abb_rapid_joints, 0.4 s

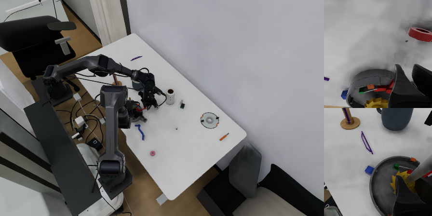R joints 49 141 -43 2 -54 -1, 274 19 60, 51 58 -64, 75 -66 0, 21. L joints -35 160 -124 -6 65 -43, 367 -7 32, -16 -3 -99, 16 -99 0, 21. Camera -2 -611 1095, 34 43 -84, 78 -62 0
T_ROB_R: MoveAbsJ [48.7,140.5,-43.1,2.3,-53.7,-0.5], vmax, fine, tool0;
T_ROB_R: g_MoveTo 21.0;
T_ROB_L: MoveAbsJ [-35.4,159.6,-123.7,-5.9,65.3,-43.2], vmax, fine, tool0;
T_ROB_L: g_MoveTo 20.8;

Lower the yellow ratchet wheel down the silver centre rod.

T_ROB_R: g_MoveTo 0.2;
T_ROB_L: MoveAbsJ [-36.1,159.7,-123.9,-5.7,65.6,-44.1], vmax, fine, tool0;
T_ROB_L: g_MoveTo 21.8;
